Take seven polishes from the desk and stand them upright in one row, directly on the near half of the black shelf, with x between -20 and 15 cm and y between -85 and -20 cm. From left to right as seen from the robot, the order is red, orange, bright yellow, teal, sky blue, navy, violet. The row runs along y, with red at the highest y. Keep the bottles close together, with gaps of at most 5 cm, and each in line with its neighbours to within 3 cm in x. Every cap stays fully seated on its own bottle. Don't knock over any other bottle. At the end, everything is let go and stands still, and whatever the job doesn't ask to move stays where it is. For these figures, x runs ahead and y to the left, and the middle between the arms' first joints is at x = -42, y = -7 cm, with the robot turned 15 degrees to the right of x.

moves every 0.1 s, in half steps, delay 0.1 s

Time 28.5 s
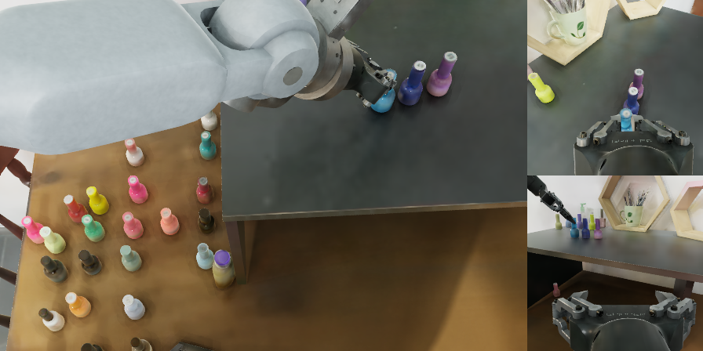C562 R608674308461529588591498541102e583684179 L540658368556572541560500420016e423571296

L496504502
L496504502
L496504502
L498504502
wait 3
L500500500500500500518
L500500500500500500518
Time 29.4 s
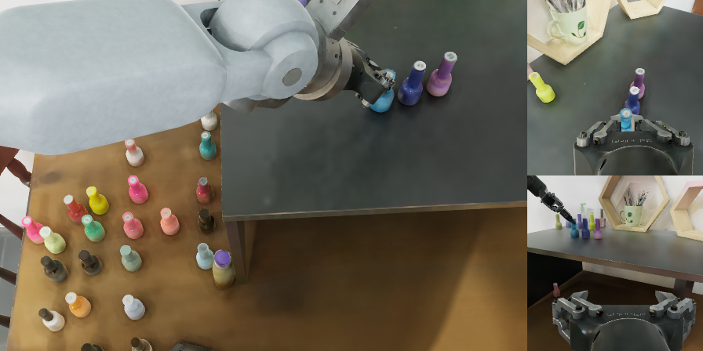C562 R608674308461529588591498541102e583684179 L540658369556572542560500420017e423571296

L500500500500500500515
L500500500500500500505
L491492495
L485484491
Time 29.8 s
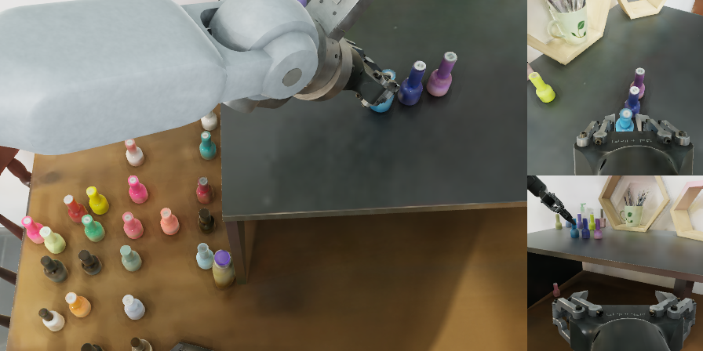C562 R608674308461529588591498541102e583684179 L540658368556572542560500420032e422571296

L467472487
L454466482
L426466481500496500500
L406472481502494500500
